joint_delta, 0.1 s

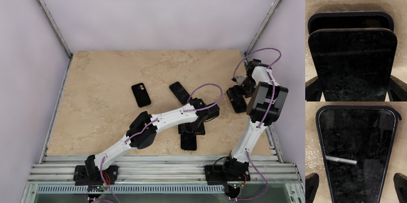R joints -19 123 96 -63 0 -31, 391 -435 32, 0 0 -100, 21 -98 0, 88. L joints -67 147 138 -82 1 -64, 190 -143 29, -2 3 -100, -5 -100 -3, 71. Camera -157 28 950, 50 1 -87, 0 -100 -1

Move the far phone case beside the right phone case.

R500504477527502509501 L506488486514495506460
